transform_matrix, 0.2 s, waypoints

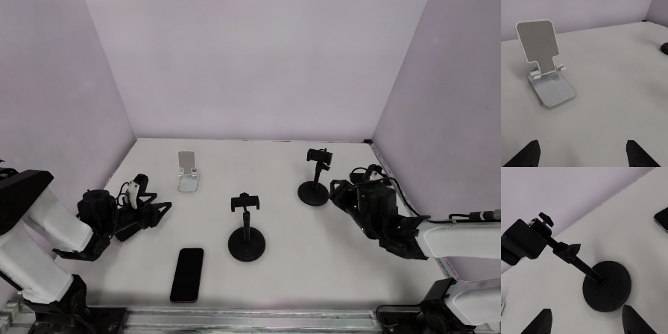R 318 -255 155, 95 8 -31, -12 -82 -57, 57. L 318 290 89, 77 -57 -27, -58 -81 7, 70. Camera -175 8 661, 75 0 -66, 1 -100 1
right matrix: 0.299 -0.118 0.947 0.318 -0.573 -0.816 0.079 -0.255 0.763 -0.566 -0.312 0.155; gripper: 0.057
left matrix: 0.266 -0.576 0.773 0.318 -0.100 -0.814 -0.572 0.290 0.959 0.075 -0.274 0.089; gripper: 0.070

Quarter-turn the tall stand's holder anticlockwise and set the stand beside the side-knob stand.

right matrix: 0.263 -0.151 0.953 0.307 -0.770 -0.627 0.114 -0.206 0.581 -0.764 -0.282 0.195; gripper: 0.056
left matrix: 0.166 -0.794 0.585 0.288 -0.129 -0.606 -0.785 0.239 0.978 0.055 -0.203 0.099
